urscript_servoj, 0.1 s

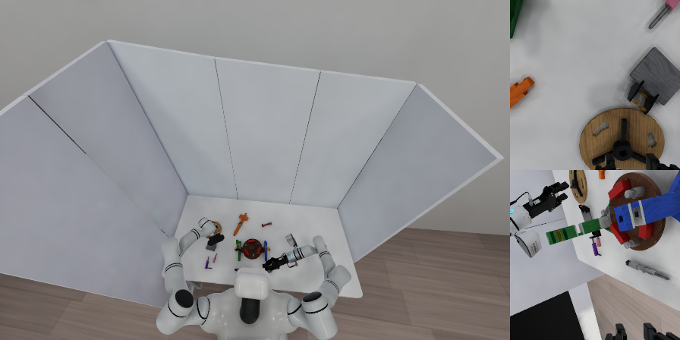R joints 29 95 -115 -43 -60 -91 -193, 220 -76 145, -25 90 -37, -24 -42 -87, 28. L joints -53 -88 138 57 125 58 -69, 470 286 62, 31 15 -94, -44 90 -1, 42. Camera -51 -41 1334, 63 2 -77, 2 -100 -2
servoj([0.4997, 1.6556, -2.0077, -0.7461, -1.0426, -1.5970, -3.3693]) # right
rq_move(142) # right
servoj([-0.9265, -1.5418, 2.4149, 0.9864, 2.1856, 1.0079, -1.2037]) # left
rq_move(83) # left

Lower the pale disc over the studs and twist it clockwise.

rq_move(144) # right
servoj([-0.9292, -1.5480, 2.4144, 0.9683, 2.1768, 1.0030, -1.1755]) # left
rq_move(88) # left
